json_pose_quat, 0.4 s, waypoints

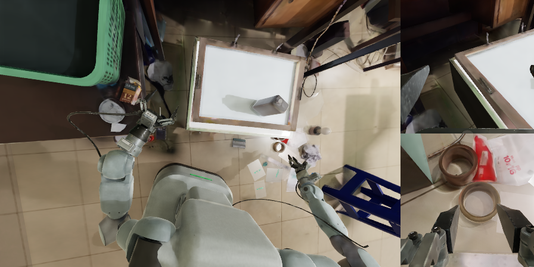R 371 -642 181, 58 -3 -81, -8 -100 -1, 43. L 422 324 543, 93 -26 -25, -27 -96 -1, 101. Camera 344 249 1089, -3 -17 -99, 32 -94 15
{"right": {"position": [0.371, -0.642, 0.181], "rotation": [0.005, 0.951, -0.039, 0.307], "gripper": 0.043}, "left": {"position": [0.422, 0.324, 0.543], "rotation": [0.080, 0.783, -0.112, 0.606], "gripper": 0.101}}

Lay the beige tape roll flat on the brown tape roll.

{"right": {"position": [0.352, -0.681, 0.120], "rotation": [0.027, 0.951, -0.084, 0.298], "gripper": 0.042}}
